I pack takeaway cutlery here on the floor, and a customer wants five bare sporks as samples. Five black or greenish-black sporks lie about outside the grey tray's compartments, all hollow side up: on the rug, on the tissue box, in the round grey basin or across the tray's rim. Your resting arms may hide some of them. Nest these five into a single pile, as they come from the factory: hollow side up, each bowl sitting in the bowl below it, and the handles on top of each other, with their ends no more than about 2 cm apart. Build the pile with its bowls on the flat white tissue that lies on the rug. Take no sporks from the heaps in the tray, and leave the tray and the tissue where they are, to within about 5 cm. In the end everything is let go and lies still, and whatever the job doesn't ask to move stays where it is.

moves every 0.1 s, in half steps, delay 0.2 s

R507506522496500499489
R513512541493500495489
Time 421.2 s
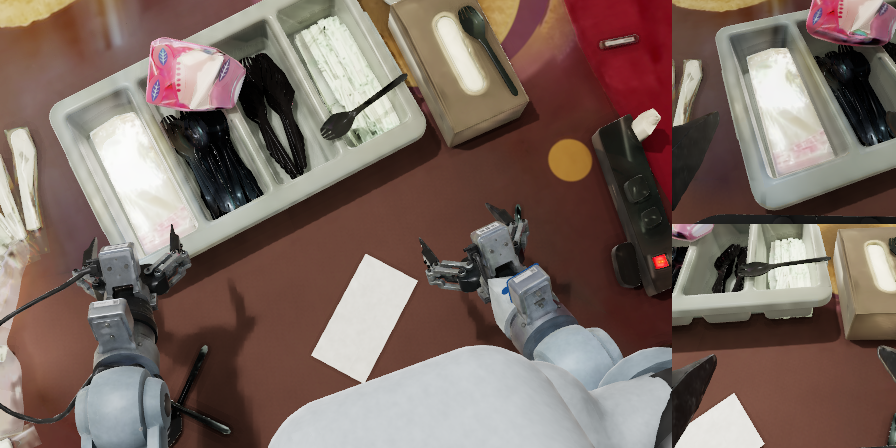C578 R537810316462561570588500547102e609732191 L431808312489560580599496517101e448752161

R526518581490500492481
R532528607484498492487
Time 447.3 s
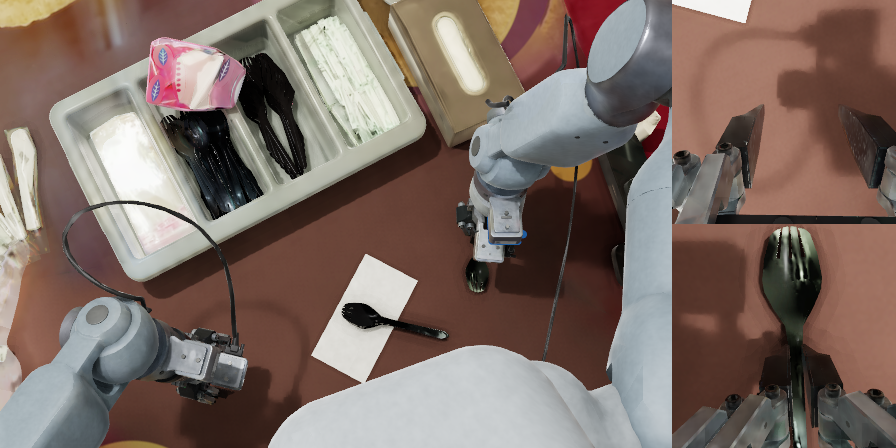C578 R554863315500598480400501503009e578701328 L464838262535593491478499402048e395734196

R500500500500500500492
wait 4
R493482495500510500492
R488464492498522499492
R467456480497556501492
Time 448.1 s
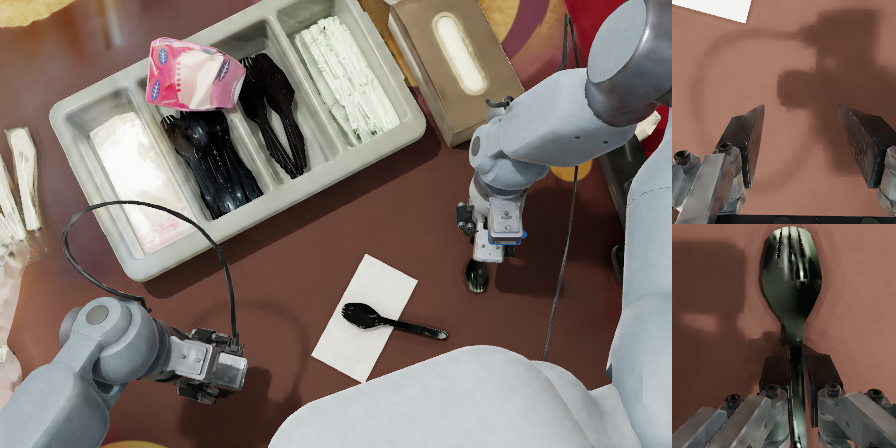C578 R554862315500598480400501505009e578700328 L464838262535593491478499402048e395734196

R451458472497584503492
R441464456494598504492
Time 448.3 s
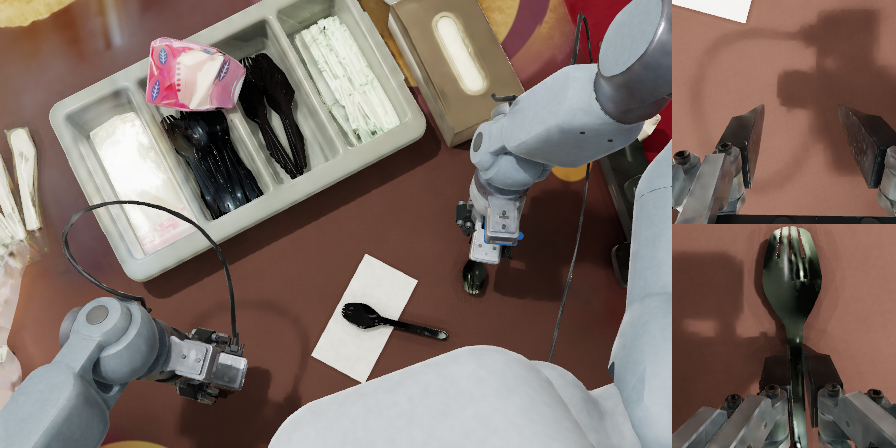C578 R553858314498598479402501518009e582698328 L464838262535593491478499402048e395734196

R436470454494604504492e605522454
R433472449495606507492e607538442
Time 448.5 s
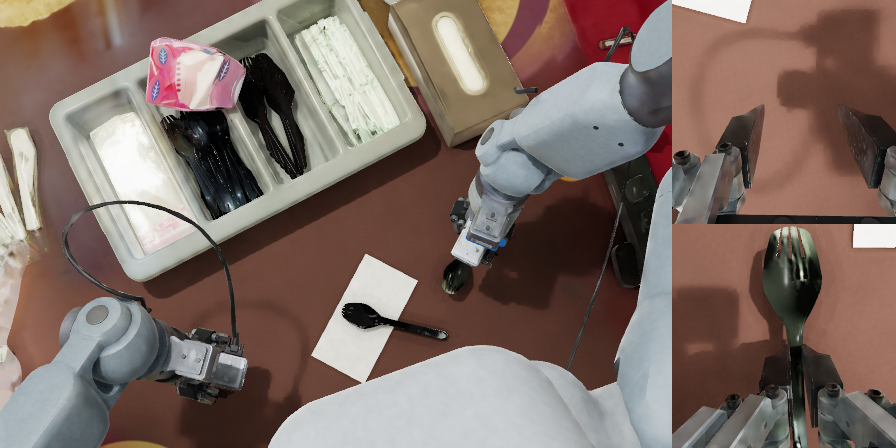C578 R548855311490598481413501549009e589697326 L464838262535593491478499402048e395734196

R432472446495608509492
R434470447497602509492
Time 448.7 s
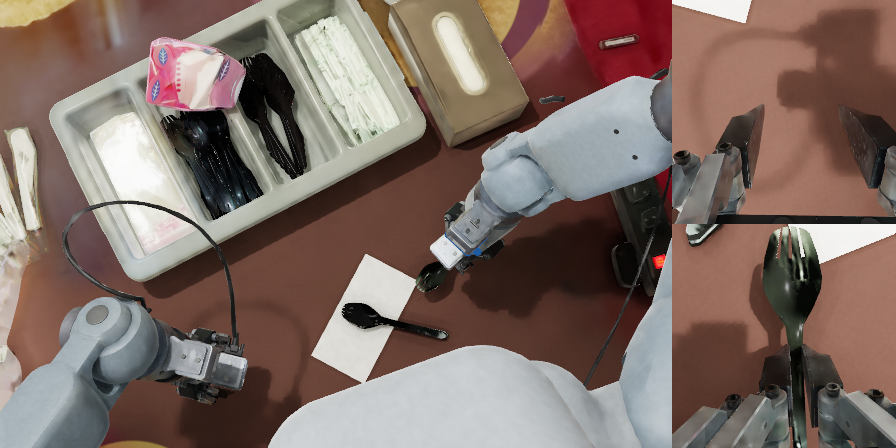C578 R542852308482597486438500578009e599699322 L464838262535593491478499402048e395734196

R438472448497598508492
R452478455498574506492
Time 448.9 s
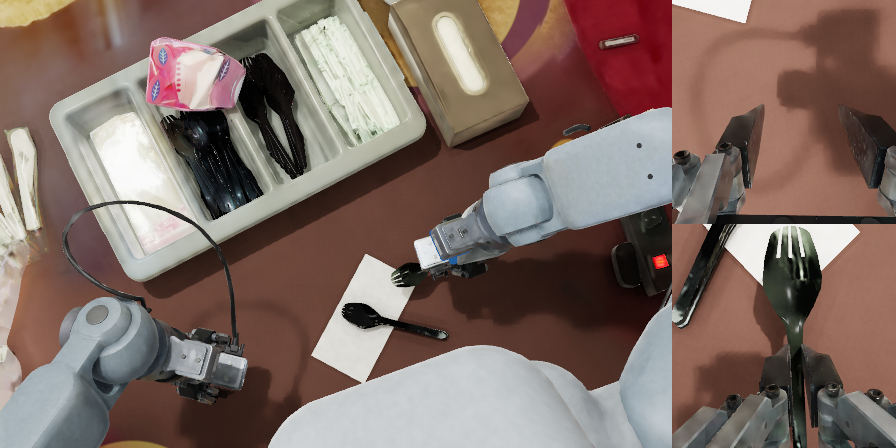C578 R536850304475597494473499596008e608704316 L464838262535593491478499402048e395734196

R463484461498552506492
R483492481499526502492
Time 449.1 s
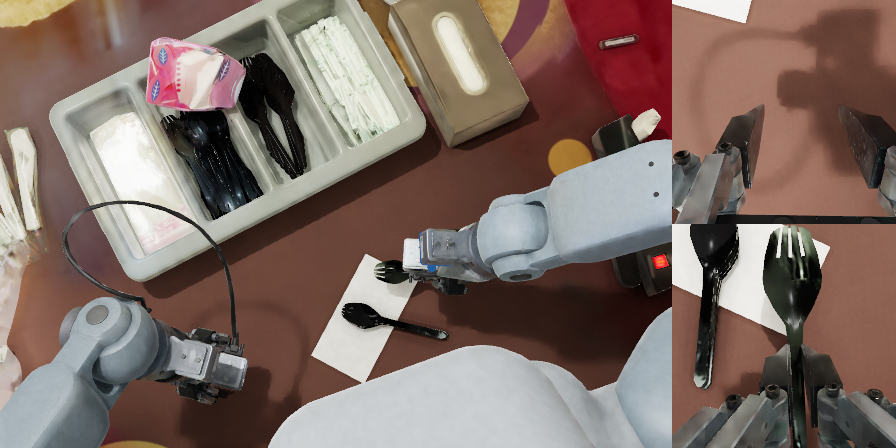C578 R530847300473596502506499600008e613709310 L464838262535593491478499402048e395734196

R493496489497506501493
hold
